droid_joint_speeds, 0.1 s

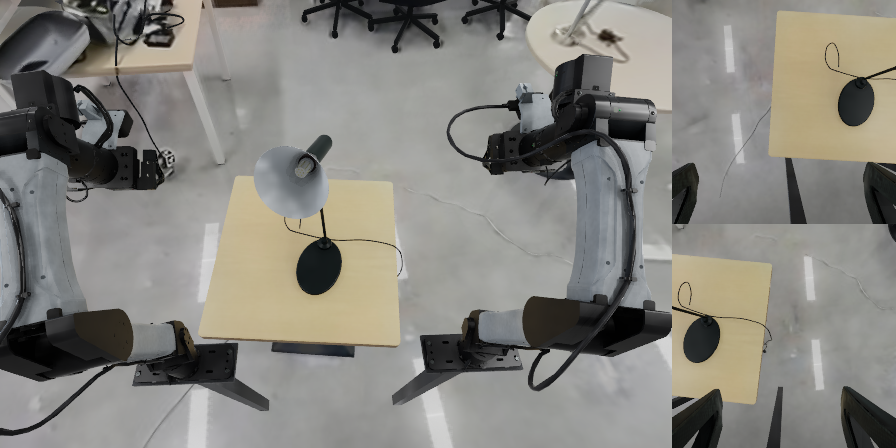R joints -10 76 99 -83 -7 -10, 277 -338 635, 52 3 -86, 4 -100 -1, 74. L joints 13 76 98 -84 7 12, 269 351 623, 47 -2 -88, -2 -100 1, 98. Camera -158 1 1141, 52 -3 -85, -4 -100 1

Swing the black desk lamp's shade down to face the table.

[0.41, 0.04, 0.05, 0.03, -0.06, 0.19, 0.37, 0.00, 0.00, 0.00, 0.00, 0.00, 0.00, 0.00]
